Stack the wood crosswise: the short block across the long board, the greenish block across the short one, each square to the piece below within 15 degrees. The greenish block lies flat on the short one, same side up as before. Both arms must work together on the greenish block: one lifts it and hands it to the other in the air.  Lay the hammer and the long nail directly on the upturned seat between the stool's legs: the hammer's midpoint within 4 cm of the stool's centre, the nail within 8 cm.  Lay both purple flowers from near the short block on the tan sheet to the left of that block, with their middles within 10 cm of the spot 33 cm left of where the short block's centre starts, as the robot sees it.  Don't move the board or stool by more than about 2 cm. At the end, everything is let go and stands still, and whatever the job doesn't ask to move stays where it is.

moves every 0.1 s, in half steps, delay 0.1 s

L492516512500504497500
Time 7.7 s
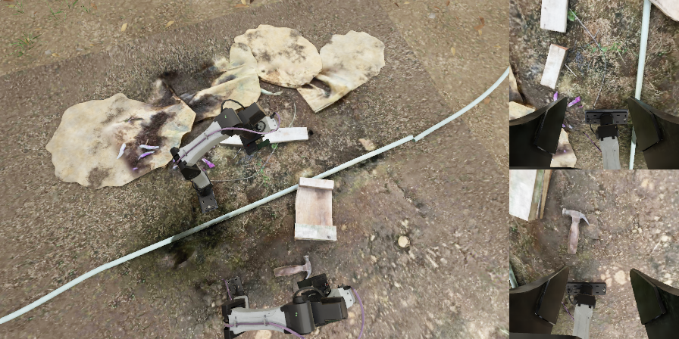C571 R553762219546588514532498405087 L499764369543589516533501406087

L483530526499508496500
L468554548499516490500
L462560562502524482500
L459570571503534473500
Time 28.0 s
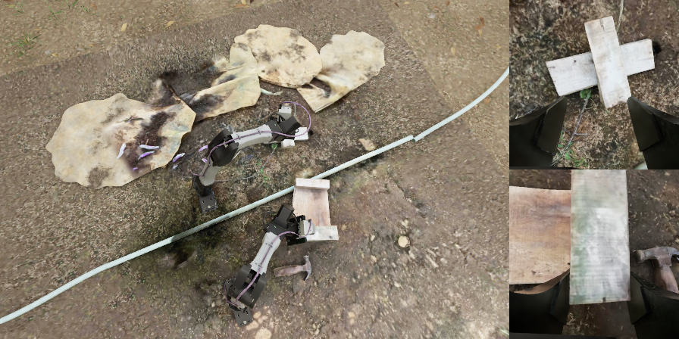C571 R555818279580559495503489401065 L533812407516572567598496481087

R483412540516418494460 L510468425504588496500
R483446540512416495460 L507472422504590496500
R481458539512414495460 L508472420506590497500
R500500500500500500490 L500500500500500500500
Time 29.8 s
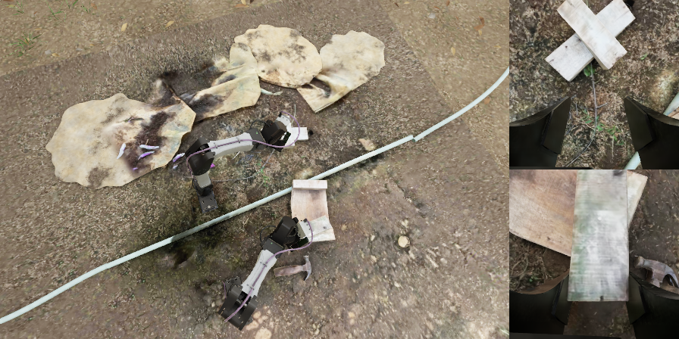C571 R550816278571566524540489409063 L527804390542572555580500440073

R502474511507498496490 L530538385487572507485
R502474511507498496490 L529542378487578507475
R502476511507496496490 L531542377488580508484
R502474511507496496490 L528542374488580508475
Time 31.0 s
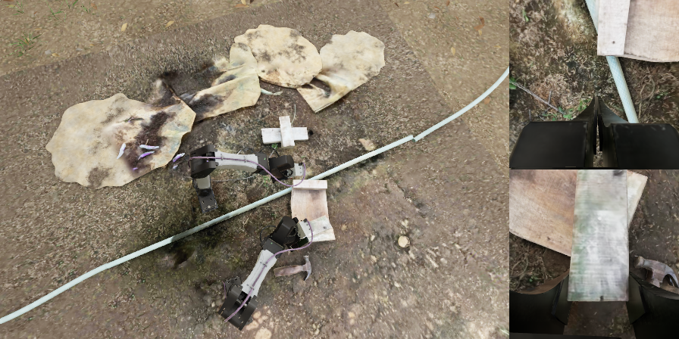C571 R550816278571566524540489409063 L535818345555584504503503400000

R504476510507498496490 L528550477492516497500
R504476510507498496490 L522532480492514497500
R504476510507498496490 L516530479490512498500
R502476511507498496490 L514532479492512500500
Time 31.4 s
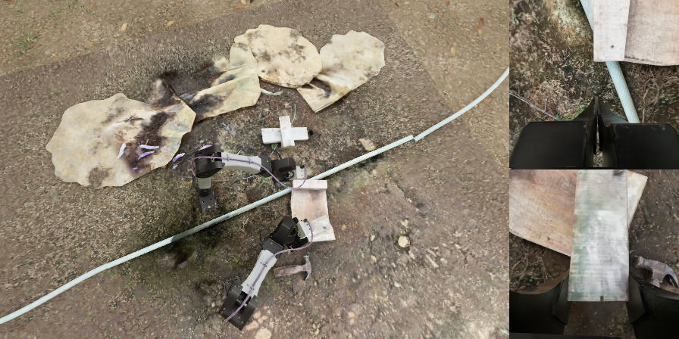C571 R550816278571566524540489409063 L536822345555584503501503400000

R502476511507498496490 L514532479492512500500
R502476511507498496490 L512532478490512501500
R504476510507498496490 L512534478490512501500
R504476510507498496490 L512534478490512501500
R504476510507498496490 L511534479490512501500
R502476511507498496490 L511534479490512501500
R502476511507498496490 L511534479490512501500
R504476510507498496490 L511534479490512501500
R504476510507498496490 L511534479490512501500
R504476510507498496490 L508530482492510500500
R504476510507498496490 L503520486494508500500
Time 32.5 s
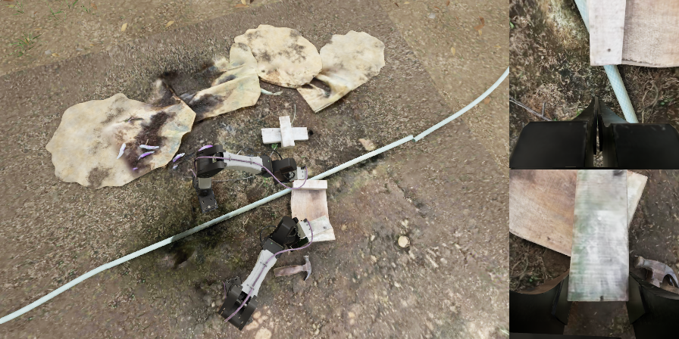C571 R550816278571566524540489409063 L538825344555584500499501400000

R504476510507498496490 L502510490497506500500
R504476510507498496490 L505504493
R504476510507498496490 L503504494
R502478509507498496490 L502504496
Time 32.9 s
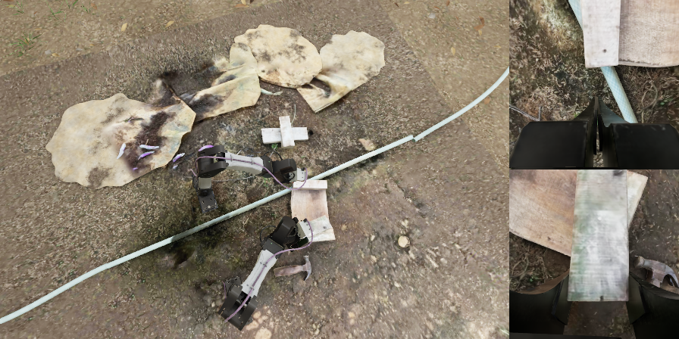C571 R550816278571566524541489409063 L538826343555583498497500400000

R502482509504498496490 L502504496
R503490506 L502504496
R504496504 L502504496
R503498503 L502504496
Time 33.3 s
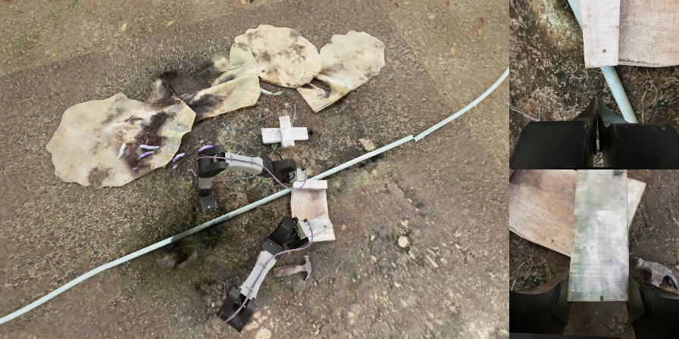C571 R550814279572565526541491409063 L538826343555583498496500400000

R503498503 L502504496
R503498503 L502502496
R503498503
R503498503
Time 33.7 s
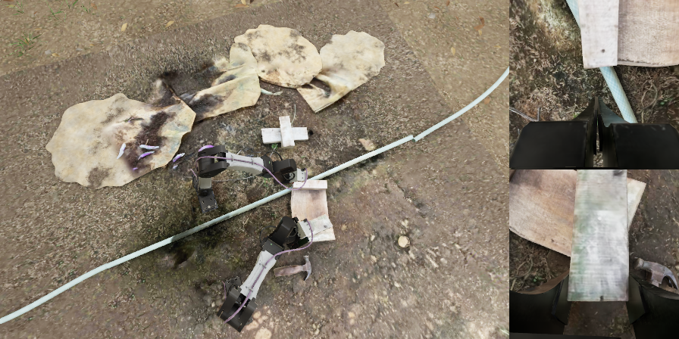C571 R550814279572565526541490409063 L538827343555584497496499400000

R503498503
R503498503
R501498504 L507502496
R501498504 L514506495
R503498503 L520510492
R504498502 L523504495
R503498503 L530494497
R503498503 L535490497499496493500
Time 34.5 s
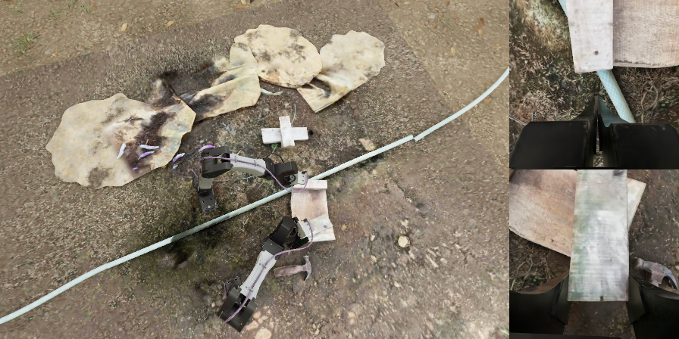C571 R550814279572565526541490409063 L538830341552585496494499400000

R503498503 L538492497499496493500
R503498503 L533494497500496494500
R503498503 L531492501499494496500
R503498503 L534490504499494496500
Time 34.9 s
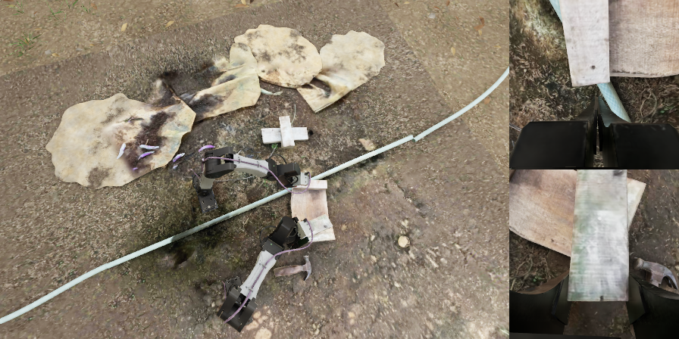C571 R550814279572565526541490409063 L542832340553585495493499400000

R503498503 L535488506499494496500
R503498503 L534490507500494497500
R503498503 L531490510500494497500
R503498503 L525490510500494497500
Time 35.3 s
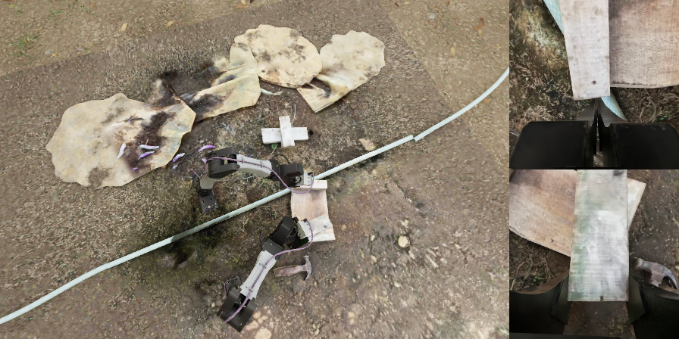C571 R550814279572565526541490409063 L546832340554584495493499400000

R501498504 L524490511
R501498504 L529490511
R503498503 L531488513500494497500
R503498503 L533488513500494497500
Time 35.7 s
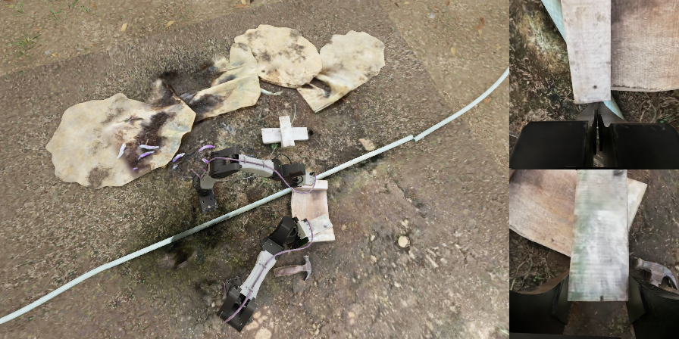C571 R550814279572565526541490409063 L548832340553585495493499400000

R503498503 L533488513499496496500
R503498503 L535488511500496494500
R503498503 L534488510500496494500
R503498503 L538488511500496494500
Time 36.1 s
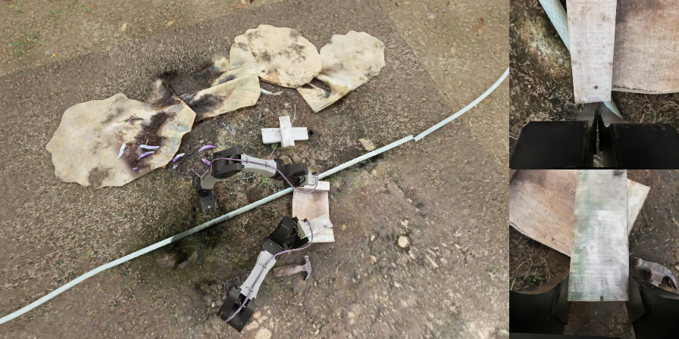C571 R550814279572565526541490409063 L550832340552585495493498400000

R503498503 L542488513500496492500
R503498503 L545486513500496489500
R503498503 L545486513501496486500
L543486512501496486500
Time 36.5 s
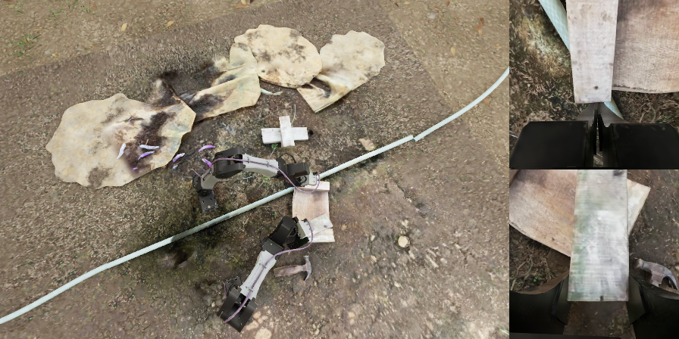C571 R551813279572565526541490409063 L550832341549587495493498400000

L538486511501496486500
L538486511501496486500
L538486511501496486500
L538486511501496486500
L538486511501496486500
L515484511501496486500
L490482509501496486500
L459478508501496486500
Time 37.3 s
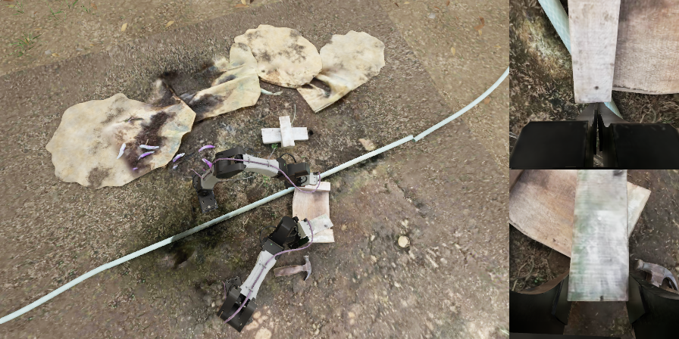C571 R551813279572564526541491409063 L550833341550587495493498400000

L432466506500496489500
L427422510499506482515
L430394516498518474515
R499488501502494496490 L441366524497536470540
